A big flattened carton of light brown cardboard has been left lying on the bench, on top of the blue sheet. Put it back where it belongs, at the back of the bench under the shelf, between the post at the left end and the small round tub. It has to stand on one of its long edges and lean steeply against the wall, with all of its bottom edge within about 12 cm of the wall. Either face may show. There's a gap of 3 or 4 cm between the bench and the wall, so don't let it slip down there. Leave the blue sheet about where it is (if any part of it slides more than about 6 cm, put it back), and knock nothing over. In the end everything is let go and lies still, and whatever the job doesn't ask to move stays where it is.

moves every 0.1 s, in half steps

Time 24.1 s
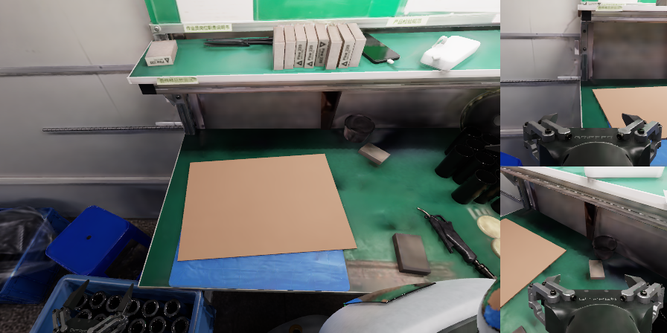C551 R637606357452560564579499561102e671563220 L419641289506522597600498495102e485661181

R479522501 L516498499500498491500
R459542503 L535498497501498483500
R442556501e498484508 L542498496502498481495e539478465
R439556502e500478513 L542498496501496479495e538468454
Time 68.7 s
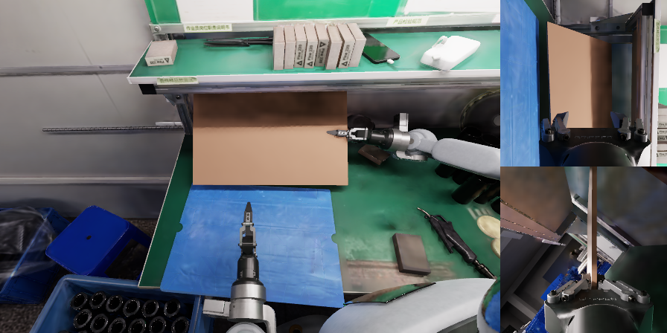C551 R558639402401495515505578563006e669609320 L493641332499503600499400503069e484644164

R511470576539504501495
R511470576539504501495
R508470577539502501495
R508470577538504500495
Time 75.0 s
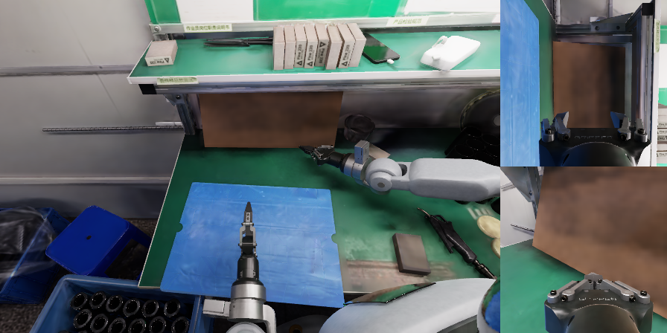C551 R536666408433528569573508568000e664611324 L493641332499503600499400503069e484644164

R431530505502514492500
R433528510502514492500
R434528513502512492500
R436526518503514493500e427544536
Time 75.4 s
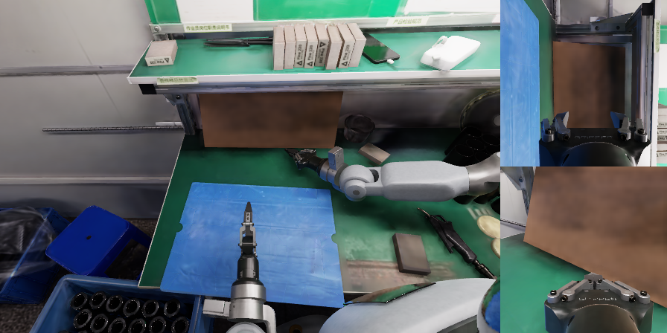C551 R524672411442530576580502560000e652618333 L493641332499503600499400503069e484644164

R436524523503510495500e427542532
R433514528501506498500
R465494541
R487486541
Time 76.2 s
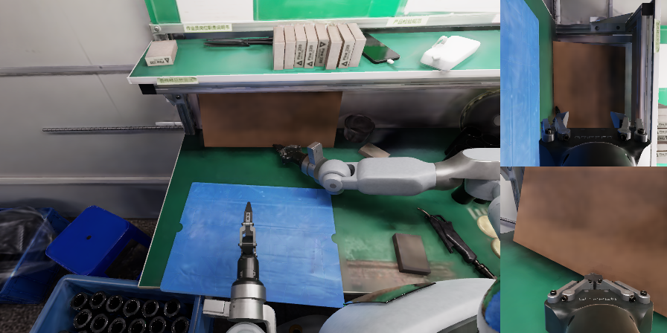C551 R514674421445532577581500558000e640622338 L493641332499503600499400503069e484644164

R502476543
R502478543
R504478544
R505478545
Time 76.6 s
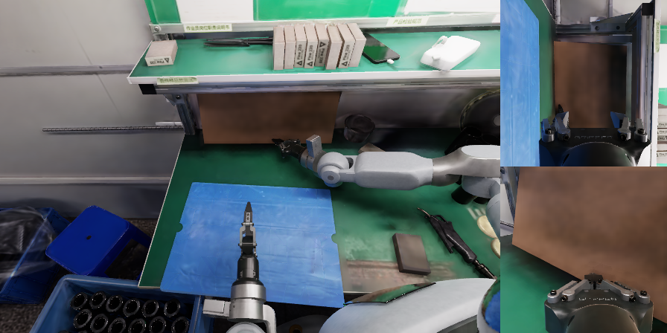C551 R514672427445532577581500558000e638621340 L493641332499503600499400503069e484644164

R505480545
R505480545
R505480545
R505480545
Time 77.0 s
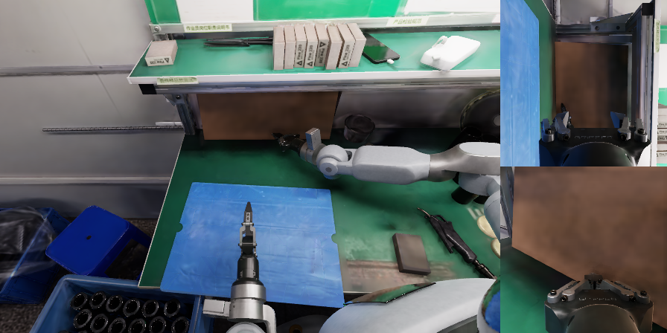C551 R514670433445532577581500558000e637620341 L493641332499503600499400503069e484644164

R508480515
R512478484
R513476458501502503536
R512478452499500502536
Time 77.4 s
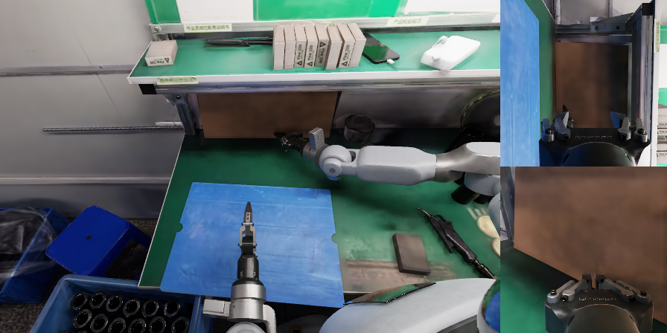C551 R516668430446531578582500557016e640619340 L493641332499503600499400503069e484644164

R509482458499500502528
R504486478499500502510
R505488480501500503533
R509488482502500501532
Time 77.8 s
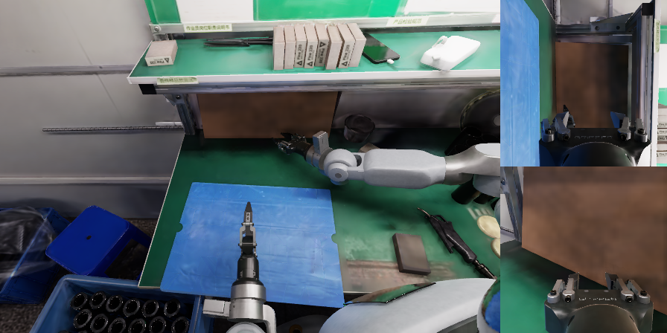C551 R518666424446531578582500557051e643618338 L493641332499503600499400503069e484644164

R509488482500500500522
R507490486500500500506
R507490490
R506492492
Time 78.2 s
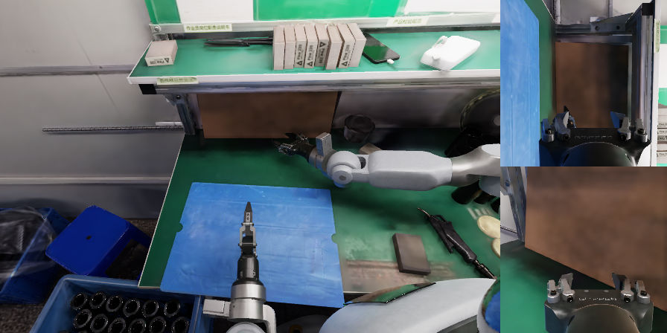C551 R519665421445531578582500557065e646618337 L493641332499503600499400503069e484644164

R504492491
R504494491
R504494491
R505496494
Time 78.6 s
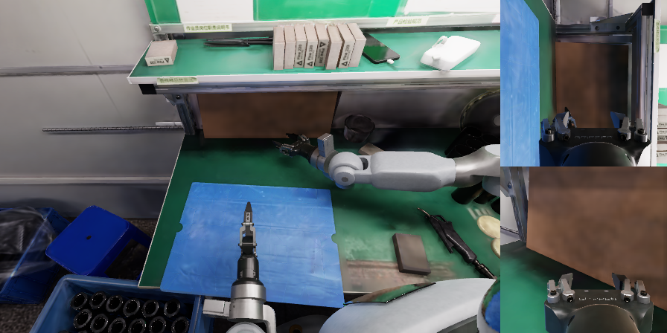C551 R520663419445531578582500557065e647617336 L493641332499503600499400503069e484644164

R504498497
hold
hold
hold
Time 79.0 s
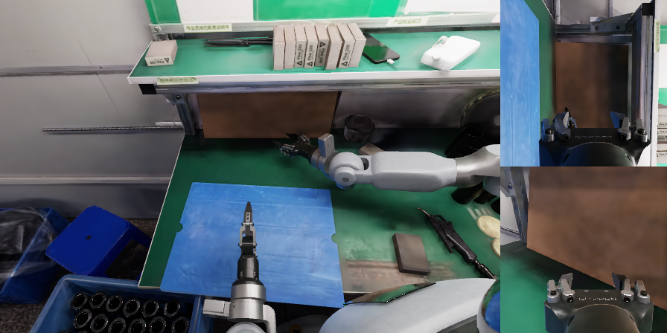C551 R520663419445531578582500557065e647617336 L493641332499503600499400503069e484644164

hold
hold
hold
hold
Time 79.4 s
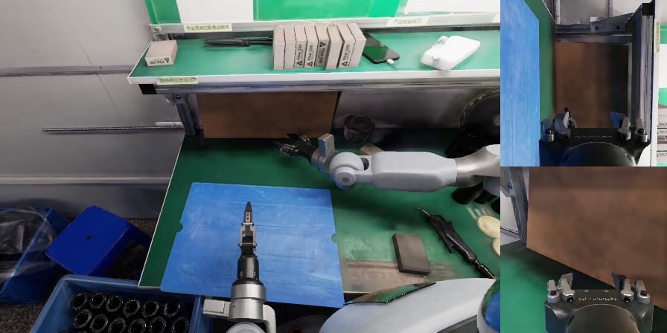C551 R520663419445531578582500557065e647617336 L493641332499503600499400503069e484644164

hold
hold
hold
hold
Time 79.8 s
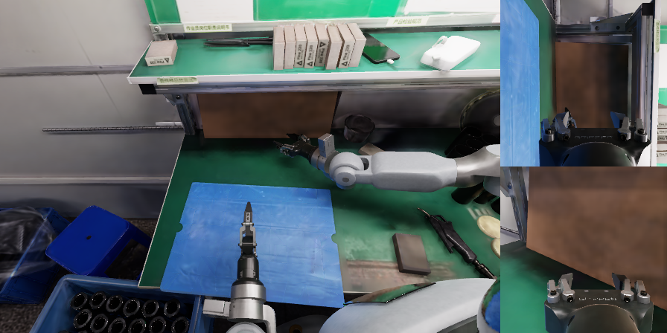C551 R520663419446531578582500557065e647617336 L493641332499503600499400503069e484644164

done
